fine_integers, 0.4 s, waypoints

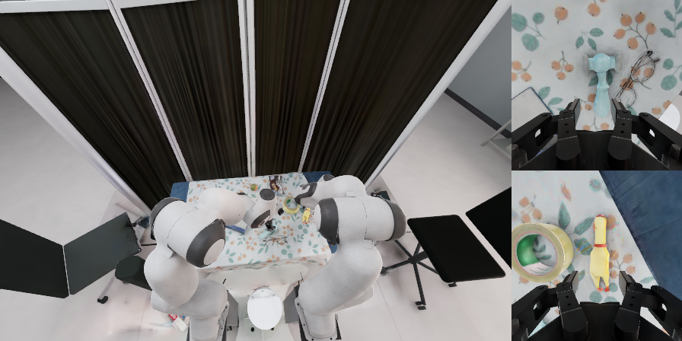R 445 -306 87, 5 9 -99, -46 -88 -11, 55. L 354 -40 97, 0 0 -100, -83 -56 0, 42. Camera -95 15 1133, 64 -1 -77, -3 -100 -2
44473,-30647,8678,-29502,7284,-374,5470,35428,-3972,9684,27721,-14726,48,4214

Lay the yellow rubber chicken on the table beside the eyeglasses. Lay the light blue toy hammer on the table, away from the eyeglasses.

44785,-30755,7961,-29494,7336,-351,5500,35677,-5630,8030,27925,-14345,48,4184
